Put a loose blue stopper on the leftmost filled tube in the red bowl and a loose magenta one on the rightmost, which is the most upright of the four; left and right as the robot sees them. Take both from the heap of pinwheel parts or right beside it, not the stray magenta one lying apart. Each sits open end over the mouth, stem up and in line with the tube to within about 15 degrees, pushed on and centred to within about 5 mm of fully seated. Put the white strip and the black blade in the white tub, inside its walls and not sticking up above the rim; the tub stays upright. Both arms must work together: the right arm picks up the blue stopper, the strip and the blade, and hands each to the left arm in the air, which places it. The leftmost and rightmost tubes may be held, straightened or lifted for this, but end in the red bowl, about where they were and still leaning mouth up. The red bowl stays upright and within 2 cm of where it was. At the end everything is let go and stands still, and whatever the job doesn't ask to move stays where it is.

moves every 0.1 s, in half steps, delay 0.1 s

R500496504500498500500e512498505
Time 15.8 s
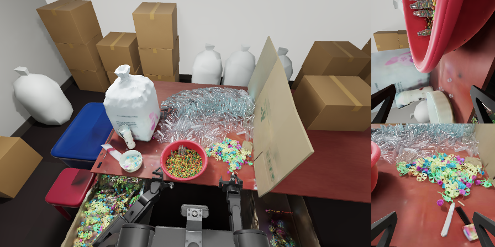C548 R572775379507535593600497494099e576772259 L458775386508537593499593463099e398752287

R499482512502494502500e543490517
R496468526502484500500e586478537
R502454536500478496500e628458556
R510454533494476494500e650436567
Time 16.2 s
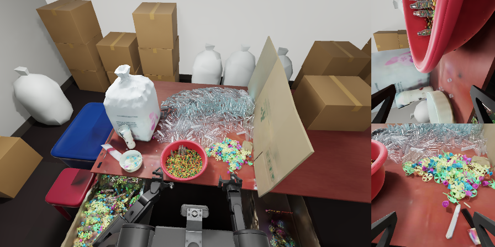C548 R570773381499537593600501500099e586769262 L458775386508537593499593463099e398752287

R515470519485474491500e658414566
R528484502477478489500e652394559
R545498489469484486500e637382549
R561504478469490484500e617378537
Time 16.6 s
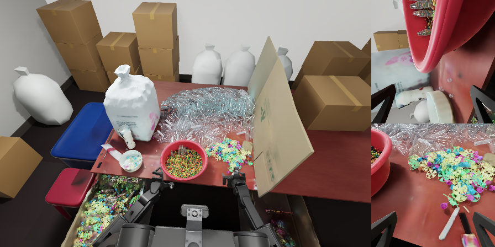C548 R575771383487552584599501515099e615753274 L458775386508537593499593463099e398752287

R568506472471496486500e594386524
R560506470475498488500e567406514
R539500480485500491500e539440508
R514492493e516474505
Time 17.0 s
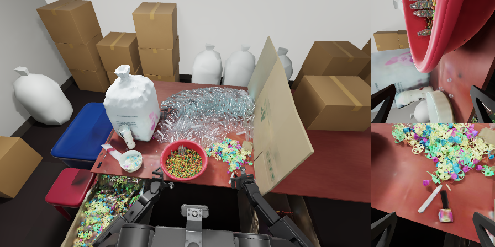C548 R588774378490569571598496517099e632734278 L458775386508537593499593463099e398752287

R496492500
R492490502
R494490502
R494490502
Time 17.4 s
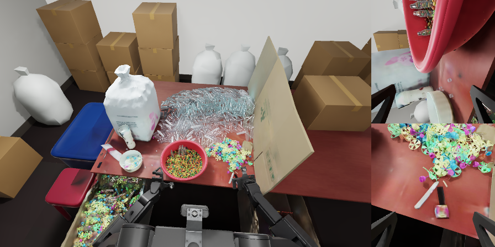C548 R589774377491571570598495517099e633731279 L458775386508537593499593463099e398752287

R494490502
R496492502
R500494502
hold
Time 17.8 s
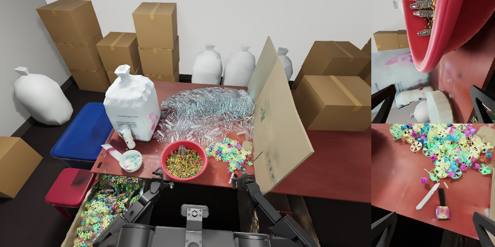C548 R588773377491570571598495518099e634731279 L458775386508537593499593463099e398752287

R506506502494496500495 L500486500498498496490
R508514503490494499495 L500470500496498492490
R523526509484494495485 L502442502495498484477
R529538508480492495488 L502420506497496480483
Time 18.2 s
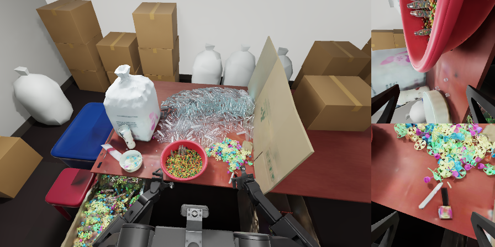C548 R587774377487573567597497522091e634730280 L458774384509542591503591458084e398752287

R533536508480494495482 L499412510499496484474
R533532508482498495489 L501424510499498488484
R526526506486498497494 L499438508501498490491
R518520505492498499500 L498460506504498494500
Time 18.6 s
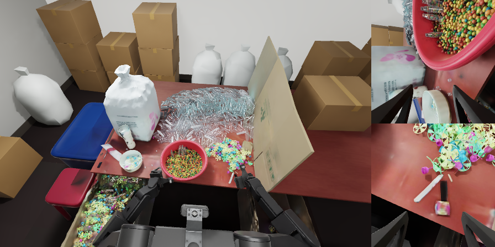C548 R590779378484581556596498529069e634728284 L459763385511545588514587453052e398752289

R518518503492500499489 L496468504502498496484
R516518501492500499489 L500470502500498494484
R514514505494500498494 L500462506502500494491
R512514503492498499500 L502464506502500494500
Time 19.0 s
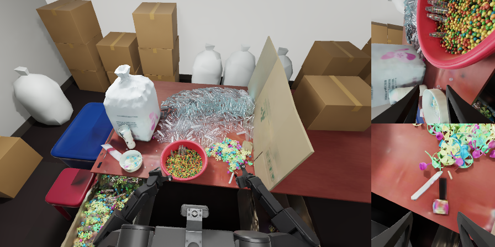C548 R591782379483584552595499531058e634727285 L458759385511547588517586452035e398751290

R510516503492498499500 L500468506502498496500
R512514503494500498500 L500470504502498494500
R510516501494500498500 L502470504502500494500
R506514502 L500476504
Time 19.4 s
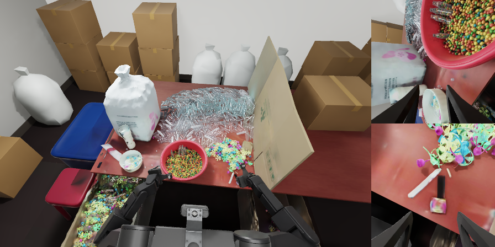C548 R593783379483586549594500533058e634726287 L458756385512548587521585451035e398751292

R504510504 L500480504
R502508502 L502486502
R502506502 L502488502
R502506502 L502488502
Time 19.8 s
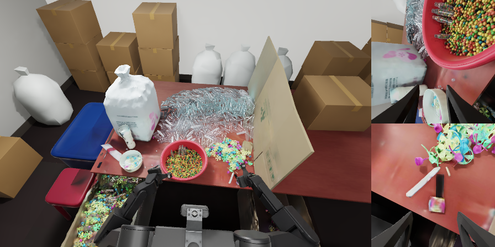C548 R593784379484586548594499533058e634726287 L458754385512548587521585451035e398751292

R502506502 L502488502
R500506500 L502490502
R498504500 L502494502
R496502500
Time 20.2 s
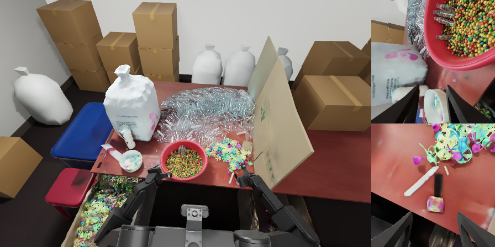C548 R594784379484587548595499533058e634726287 L458753386512547588521585452035e398751292

R496502500
R496502500
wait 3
L502498502500500498500e500500502
L510496505497500490500e501498508
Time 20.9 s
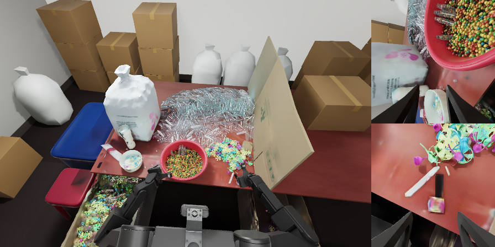C548 R594784379484587547595500533058e634727287 L458753386513547588522585452035e398751293

L519494513495502482500e499494518
L527492522493502476500e500490530
L532498528488500471500e500486538
L532500532484498467500e501484544
